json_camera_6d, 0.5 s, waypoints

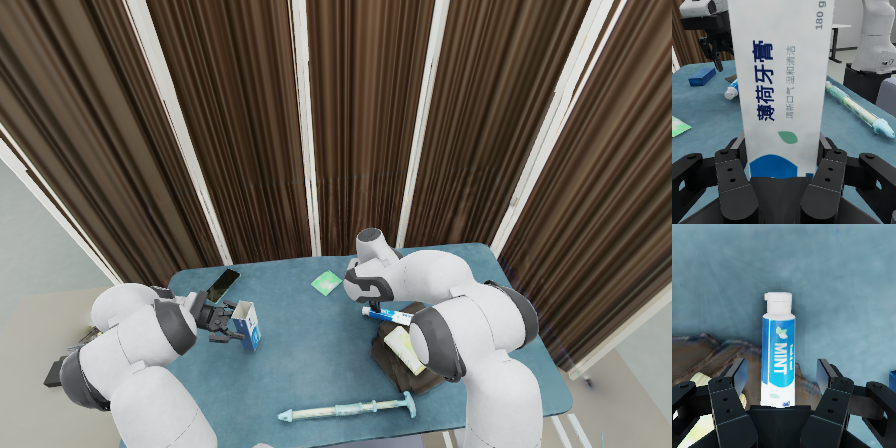R 152 271 1203, 18 73 66, 29 -67 68, 62. L -294 327 1100, 95 27 12, -13 73 -67, 55. Camera 1138, -1 -71 -71
{"right": {"position": [0.152, 0.271, 1.203], "rotation": [-0.940, -0.074, 0.334, 0.293, -0.675, 0.677], "gripper": 0.062}, "left": {"position": [-0.294, 0.327, 1.100], "rotation": [0.269, -0.623, -0.735, -0.129, 0.732, -0.668], "gripper": 0.055}}

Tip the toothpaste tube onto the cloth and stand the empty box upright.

{"right": {"position": [0.153, 0.272, 1.202], "rotation": [-0.940, -0.072, 0.333, 0.292, -0.675, 0.677], "gripper": 0.062}, "left": {"position": [-0.293, 0.323, 1.101], "rotation": [0.262, -0.620, -0.739, -0.132, 0.736, -0.664], "gripper": 0.055}}
